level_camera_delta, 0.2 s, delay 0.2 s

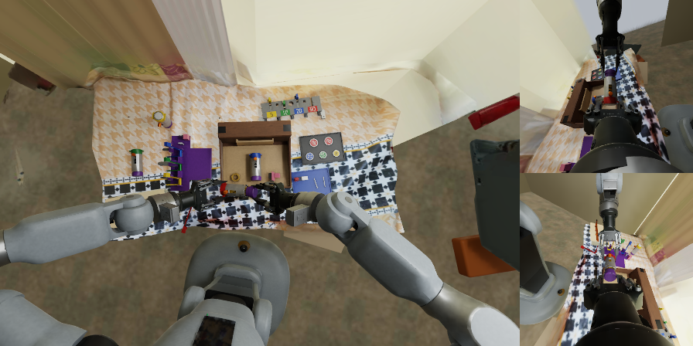R -19 894 35, -69 70 21, -4 -32 95, 38. L -111 935 48, 73 63 26, 4 34 -94, 46. Camera 1082, 0 99 11, 100 0 0

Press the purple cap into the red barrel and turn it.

R499499501500500501462 L500500500500500500454
